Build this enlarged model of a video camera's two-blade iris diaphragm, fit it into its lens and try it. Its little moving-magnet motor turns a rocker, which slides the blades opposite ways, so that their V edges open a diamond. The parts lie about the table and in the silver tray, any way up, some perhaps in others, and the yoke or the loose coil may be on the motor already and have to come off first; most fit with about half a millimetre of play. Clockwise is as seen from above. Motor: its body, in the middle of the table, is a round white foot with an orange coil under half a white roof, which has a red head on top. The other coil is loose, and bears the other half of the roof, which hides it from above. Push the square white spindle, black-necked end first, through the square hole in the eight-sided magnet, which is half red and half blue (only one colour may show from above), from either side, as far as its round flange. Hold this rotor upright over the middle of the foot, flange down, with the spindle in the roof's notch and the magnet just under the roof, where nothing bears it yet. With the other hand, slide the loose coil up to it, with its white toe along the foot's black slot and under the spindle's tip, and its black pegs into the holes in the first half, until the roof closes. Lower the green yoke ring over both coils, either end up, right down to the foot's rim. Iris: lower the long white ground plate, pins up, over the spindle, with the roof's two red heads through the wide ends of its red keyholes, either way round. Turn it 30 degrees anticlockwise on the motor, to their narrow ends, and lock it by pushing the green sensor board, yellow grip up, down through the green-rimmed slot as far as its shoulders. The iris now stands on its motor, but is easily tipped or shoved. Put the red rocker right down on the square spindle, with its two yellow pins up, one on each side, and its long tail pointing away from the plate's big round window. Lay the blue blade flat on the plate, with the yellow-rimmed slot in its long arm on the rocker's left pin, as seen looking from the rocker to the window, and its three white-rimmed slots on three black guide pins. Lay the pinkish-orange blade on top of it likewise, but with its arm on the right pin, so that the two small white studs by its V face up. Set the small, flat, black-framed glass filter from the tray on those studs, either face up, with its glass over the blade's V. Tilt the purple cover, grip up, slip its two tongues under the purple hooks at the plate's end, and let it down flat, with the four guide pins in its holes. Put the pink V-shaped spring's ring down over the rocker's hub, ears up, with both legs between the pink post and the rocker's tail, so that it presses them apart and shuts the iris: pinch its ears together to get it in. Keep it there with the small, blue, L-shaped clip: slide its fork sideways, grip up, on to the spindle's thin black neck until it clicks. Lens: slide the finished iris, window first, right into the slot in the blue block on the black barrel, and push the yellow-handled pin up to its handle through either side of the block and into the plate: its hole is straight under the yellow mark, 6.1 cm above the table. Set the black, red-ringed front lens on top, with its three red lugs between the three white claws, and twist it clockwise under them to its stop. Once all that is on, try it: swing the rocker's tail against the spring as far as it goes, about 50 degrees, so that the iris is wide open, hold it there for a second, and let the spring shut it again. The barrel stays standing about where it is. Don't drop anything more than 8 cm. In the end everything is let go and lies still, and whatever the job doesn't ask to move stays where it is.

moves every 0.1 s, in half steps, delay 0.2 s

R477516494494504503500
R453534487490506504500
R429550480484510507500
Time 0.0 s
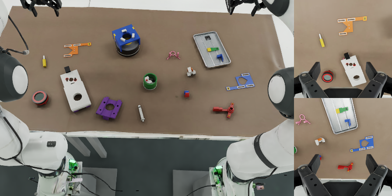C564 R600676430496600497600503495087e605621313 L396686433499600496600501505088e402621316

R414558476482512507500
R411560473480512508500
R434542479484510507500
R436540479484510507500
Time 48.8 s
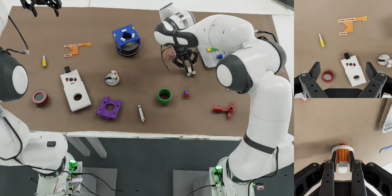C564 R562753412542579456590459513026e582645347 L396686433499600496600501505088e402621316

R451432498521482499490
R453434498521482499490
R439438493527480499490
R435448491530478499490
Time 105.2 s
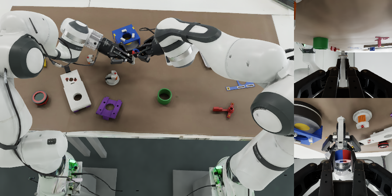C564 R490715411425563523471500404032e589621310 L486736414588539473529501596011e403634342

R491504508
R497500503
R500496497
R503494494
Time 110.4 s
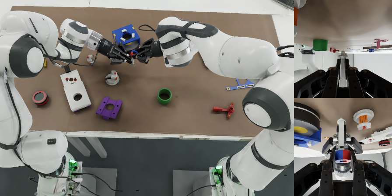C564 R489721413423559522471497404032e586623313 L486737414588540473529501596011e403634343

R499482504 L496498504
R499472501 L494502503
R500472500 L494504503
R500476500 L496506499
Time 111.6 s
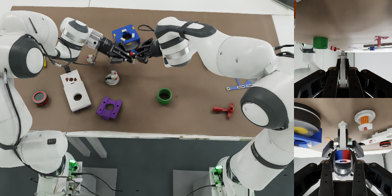C564 R488721413423560522471498404032e585624314 L486735414588539473530501596011e403633342

R504500499
R504502501
R504502501
hold
R500508500
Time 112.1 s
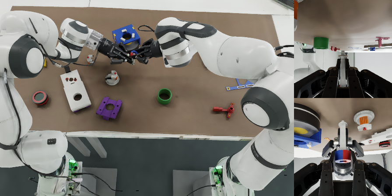C564 R488721413423560522471498404032e585623313 L486736413588539472529501596011e403633342

R500514500
R497522500
R497528500
R496532501
R496538501
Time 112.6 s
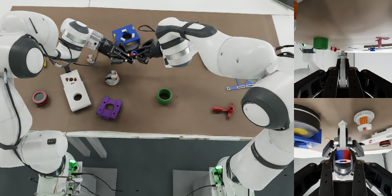C564 R489722413423559523470497405032e586623313 L487736413588539473529501596011e403634342

R494536503 L499498504
R494542503 L499496504
R493546504 L499496504
R493544504 L499496504
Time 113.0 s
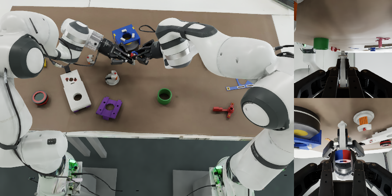C564 R489723413422559523469496405032e585623314 L487736413588539472530501595011e403634342

R493546504 L499496504
R492548503 L499496504
R492550503 L499496504
R492548503501496496490 L499496504
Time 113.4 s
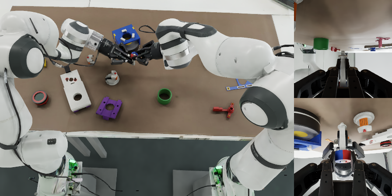C564 R489724413422559523469496405032e585624314 L487736413588539472530501595011e403634342

R492548503500496494490 L497494503
R492546503500496494490 L497494503
R492546503500496494490 L497494503
R492546503500496494490 L499494501
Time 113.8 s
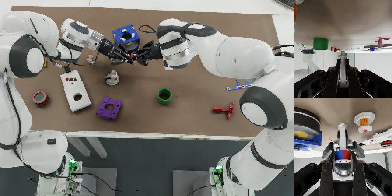C564 R489724413422558524469497405032e584624314 L487736413588539473530501596011e403634343

R493546501500496494490 L500494503
R496542501 L501492501
R494520503 L500494503
R497500503 L500494503
R500488500 L500494500
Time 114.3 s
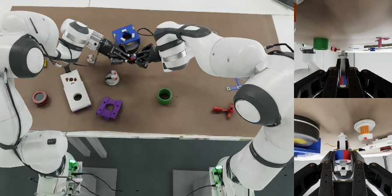C564 R488731413423560522470497405032e582626317 L486736413588539473529501596011e403634343

R501488499 L501494499
R503488497 L503496497
R501490496 L503496497
R501490496 L501496496
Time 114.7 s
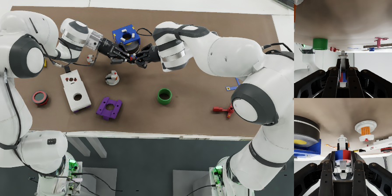C564 R488731414424560522470497405032e581626317 L486736414588539473529500596011e403634343

R501490496 L501496496
R501490496 L503498494
R501492496 L503498494
R501494493 L503500494
R500498497 L501500493
R500500500 L500502494
L501502496
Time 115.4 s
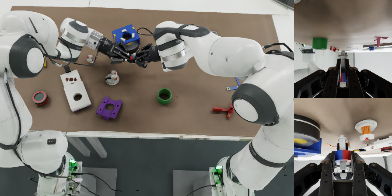C564 R488730414423560523470497405032e581626317 L486735414588539473529500596011e403634343

L501502496
L501502496
L501502496
L501502496
L501502496
L501502496
L501502496
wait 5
R499500504500500500514
R499500504500500500507
R499500504500500500507
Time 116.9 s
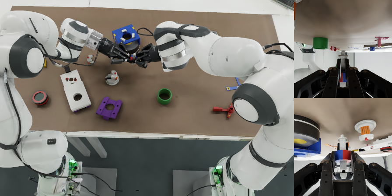C564 R488731413423560522470497405032e581626317 L486736414588539473529501596011e403634342

hold
L490504507
R499500504 L489506508
R499500504 L489508508
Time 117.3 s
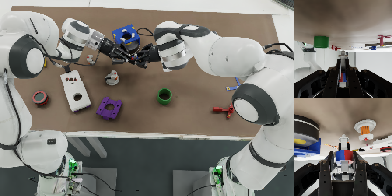C564 R488730413423560522470497405039e581626317 L488735412588538472531501595011e403633342

R499500504 L489506508
R499500504 L491506508
L496504507
L500504503
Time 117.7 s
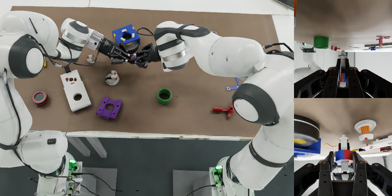C564 R488730414423560522470497405039e581626317 L487735413588539472530501595011e403633342

hold
R500494500
R504486499503500500500
R506476497
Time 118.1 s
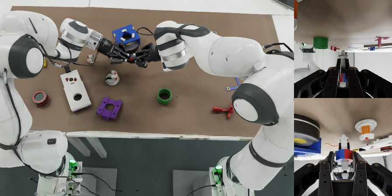C564 R487730414423560522470497405039e581626317 L486735413588539473529501596011e403633342

R509470494504500501500
R510464493
R511456492506500503500
R513460490
R513466490
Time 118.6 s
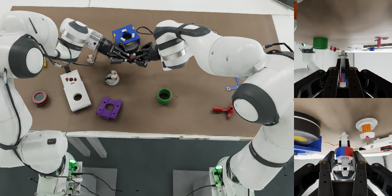C564 R487729414423559522471498404039e581626317 L486736414588539473529501596011e403633342

R514476489
R514480489
R514482489
R514482489
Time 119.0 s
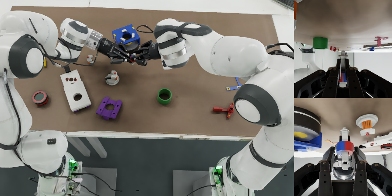C564 R487727415422559523471499404039e582625316 L486735414588539473529501596011e403633342

R514482489
R513486490
R510494490 L497502503
R504504490 L494502503
R501510493 L494502503
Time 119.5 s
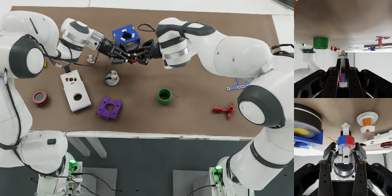C564 R488724414422558524471500404039e584624315 L487735413588539472530501596011e403633342

R497510497 L494502503
R494506500 L494502503
R493504501 L494502503
R493502501 L497500503
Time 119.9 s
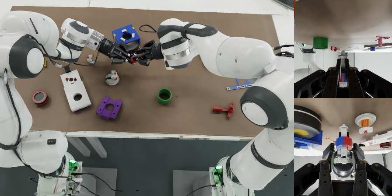C564 R490724413422558524471500404039e585624314 L487736413588539473530501596011e403633342

R493502501 L497500503
R494502503
R494502503
R496502504
R496502504
R496502504
R497502506
R497502506500502500460
R497502506500502500460
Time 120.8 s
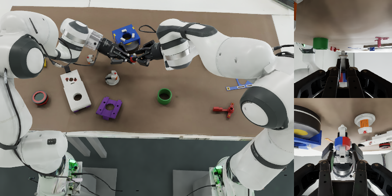C564 R489724413422558524471500404039e585624314 L486736414588539473529501596011e403633342

R497502506500502500462
R497502503500502500479
R497502503500502500488
R499502501500502500488
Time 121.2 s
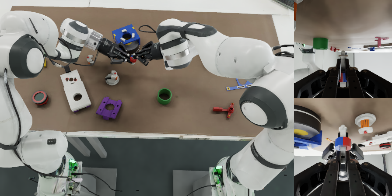C564 R489724413422558524471500404012e585624314 L486736414588539473529501596011e403633342

R499500501499502501488
L503498497
L503498497
L503498497
L503498497
L503498497
L503498497
L503498497
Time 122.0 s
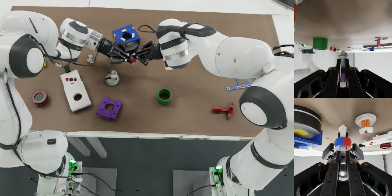C564 R489724413422558524471500404012e585624314 L486736414588539473529500596011e403634342

L503498497
L503498497
L503498497
L503498497
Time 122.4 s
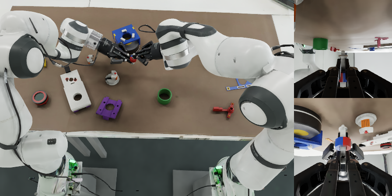C564 R489724413422558524470500405012e584624314 L486736414588539473529500596011e403634342

L503498497
L503498497
L503498497
L503498497
L503498497
L503498497
L501498499
L500500500
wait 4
L500500500500500500514
L500500500500500500513
L500500500500500500513
L496502504501498501505
L489506511
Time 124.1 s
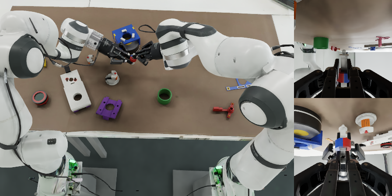C564 R489724413422558524470500405012e584624314 L487735413588538472530501595022e403634342

R503498497 L484508513
R503498497 L486508511
R503498497 L489508511
R503498497 L493506507
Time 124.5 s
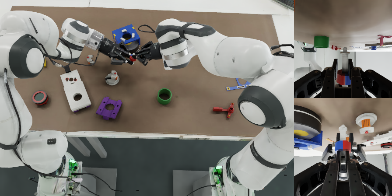C564 R488725414422558524470500405012e584624315 L487735413588538471530501595024e403634342

R503498497 L497504503
R503498497
R503498497
R503498497
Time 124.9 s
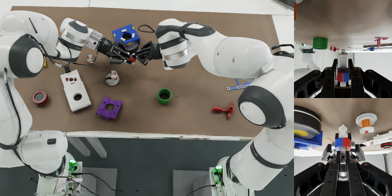C564 R488725414422558524470500405012e584624315 L486736414588539473529501596024e403634342

R503498497
R503498497
R503498497
R503498497
R503498497
R503498497
R503498497
R503498497
R503498497
R503498497
R504498499
R504498499
R504498499
R503498500
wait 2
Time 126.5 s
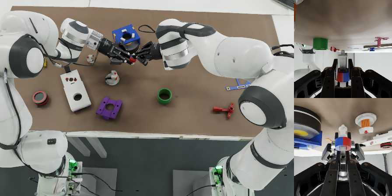C564 R488724413422558524470499405012e584624314 L486736414588539473529500596024e403634342

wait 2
L487494504
L477490508
L458480514
L442470515
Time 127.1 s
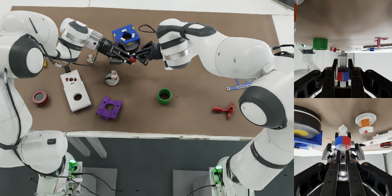C564 R489724413422558524470499405012e584624314 L486736414588540473529500596024e403633342

L428466515499500501500
L419466515499500504500
L408478515499496510500
L402486512497494517500
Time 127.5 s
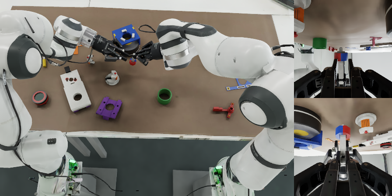C564 R489724413422558524470500405012e584624314 L478733417588540476526499596024e402632340

L409494505494492517500
L408500501493490518500
L405506498494488520500
L400510498493486521500
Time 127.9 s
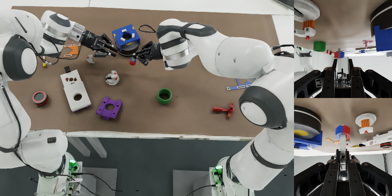C564 R489724413422558524470500405012e584624314 L465731421587546482522498598024e400630336

L424510497494490517500
R484496496500494497490 L424512497494490517500
R470492490500488494490 L419516498494488520500
R459488487500484492490 L407518503494486523500
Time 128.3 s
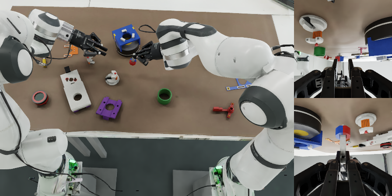C564 R489724413422558524470500405012e584624314 L453731423584552488515499599024e398627332

R462488493499490493490 L426514500494488517500
R448484490497488492490 L424514500494488517500
R435484486497484492490 L418520500494486517500
R422482484497480489490 L408524501494484520500
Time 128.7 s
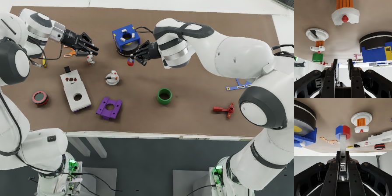C564 R486723411422560519478502402012e584624314 L442732424581558494509499600024e397626329

R410482483496478487490 L411528501494484520500
R400488484497474486490 L417534501496486518500
R404494488496478487490 L434532501494488517500
R400508493497476489490 L463538500494490514500
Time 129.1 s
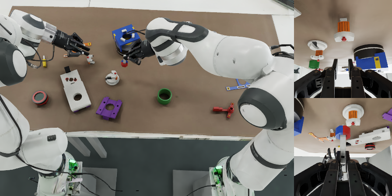C564 R477718406423563509491503400012e583624314 L430735426577564501501498600024e396625328

R401516494497476489490 L484540499493490513500
R408522496497478489490 L500540497494492511500
R421532503497482489490 L506530497493494507500
R435540505497486492490 L510518499493496504500
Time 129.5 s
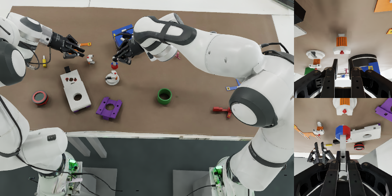C564 R465716402425566497507502400012e578627317 L423740426573569506495497600024e396625327

R446542508497490492490 L507510501494498503500
R455538508499492493490 L506506503494498503500
R463528508499494493490 L506506503494498503500
R469524508500496494490 L504504501493498501500
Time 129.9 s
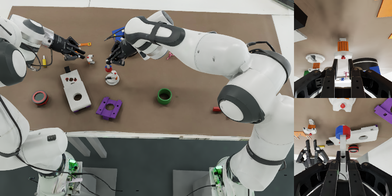C564 R458720400428568489516501401012e573631321 L424742426571570506494497600024e396625327

R475524508 L504504501
R477528508499498496490 L499504501
R479530507 L496506501
R479532510501496496490 L494504503
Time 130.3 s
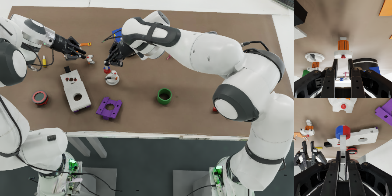C564 R456723400429569487518501402012e571633323 L425742426571570505493499600024e396625327

R480528511 L494504503
R480522511 L496502504
R480516511 L497502506
R482512510 L499502504
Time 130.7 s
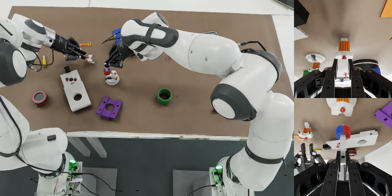C564 R456725400430570486520500402012e570634323 L425743425570571505493500600024e396625327

R483510511 L500502503
R484510510
R489510508
R494506506
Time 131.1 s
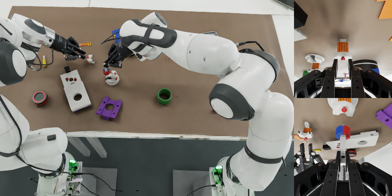C564 R455726400430570486521501402012e569635324 L424743426570571505493500600024e396626328

R499502504
hold
R503494500
R503496497
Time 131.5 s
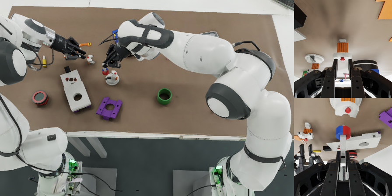C564 R453728401431571486521501402012e567636325 L424743426570571505493500600024e396626328

R503496497
R503498497
R503498497
R503498497
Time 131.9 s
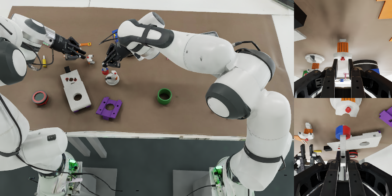C564 R453727401431571486521501402012e567636325 L424743426570571504493500600024e396626328

R503498497
R503498497
R504498499 L500498500503500500540
R504498499 L500498500503500500540
R503498497 L500498500503500500540
R503498497 L500498500503500500531
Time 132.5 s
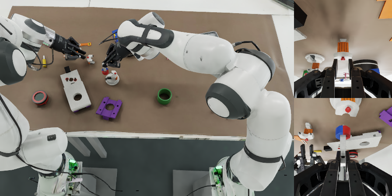C564 R453727401431571486520501402012e567636325 L424743426571571504493500600030e396626328

R504498496 L500498500503500500519
R504500496 L500498500503500500507
R504502496
R503502497
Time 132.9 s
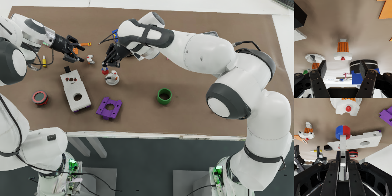C564 R453727401430571486520501402012e567636325 L424743426571571504494500600067e396626328

hold
hold
hold
hold
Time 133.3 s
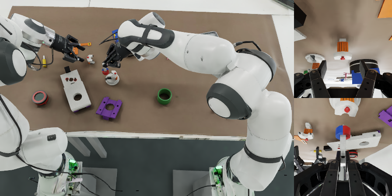C564 R454727401431571486520501402012e568636325 L424743426571571504494500600067e396626328

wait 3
L511510500
L518518501500500500500
L523520503
L525522506
L524522507
L524524510
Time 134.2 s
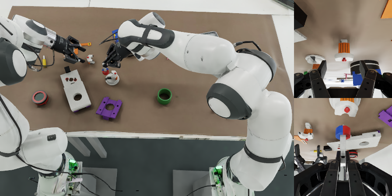C564 R454727401431571486520501402012e568636325 L425744425570571505494499600067e396626328

L521522510
L523524511
L523526511
L524526513
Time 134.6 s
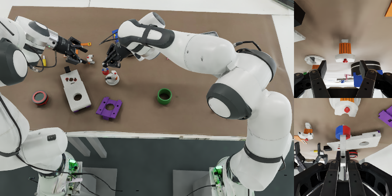C564 R454727401431571486520501402012e568636325 L427746425570571505494499600067e397626328

L521524513
L517520511
L514516511
L511514511
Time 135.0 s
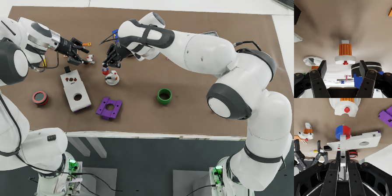C564 R454727401431571486520501402012e568636325 L429747425570571505494499600067e397626329

L511514511
L511514511
L511512511
L507508510
L503502511
